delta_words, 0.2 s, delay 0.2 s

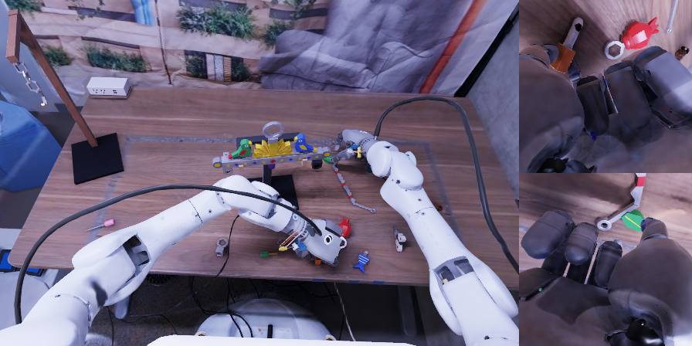R 245 839 670, -26 96 10, -39 -1 -92, 39, tips -52 -140 241, -48 -186 240, -19 -135 143, 4 -133 146, 21 -137 140. L 156 870 334, 5 94 35, 100 -3 -6, 11, tips -75 156 213, -77 177 215, -35 141 113, -14 141 110, 7 145 107. Camera 881, 0 81 58, 100 0 0

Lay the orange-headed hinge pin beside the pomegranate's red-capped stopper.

R right 0 tipaway 0 open 2t500500500i500500500m500500500r500500500 L near 1 cw 1 open 12t497496502i499502501r500500500l500500500
